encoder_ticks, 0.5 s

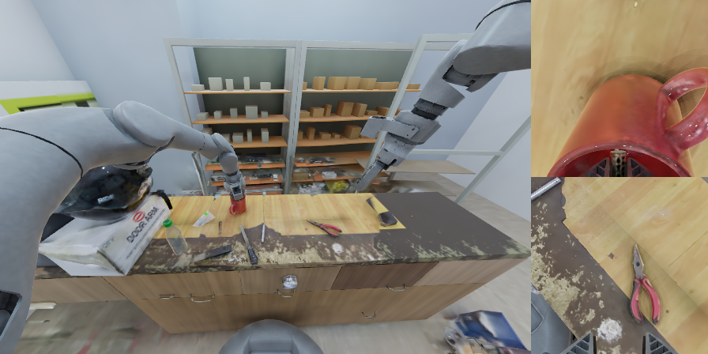R joints 94 -72 -126 -115 55 -77 57, 471 -300 334, 17 20 -97, 76 -64 0, 32. L joints -53 15 145 -55 -1 -28 -34, 702 173 66, 32 0 -95, -32 94 -11, 8. Base. Camera 48 27 636, 84 -1 -54, -1 -100 0
3116,1230,609,744,2676,1171,2696,32,1450,2217,3698,1423,2041,1734,1667,8,0,0,2048

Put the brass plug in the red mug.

3116,1230,609,744,2676,1171,2696,33,1451,2217,3698,1425,2039,1736,1665,24,0,0,2048
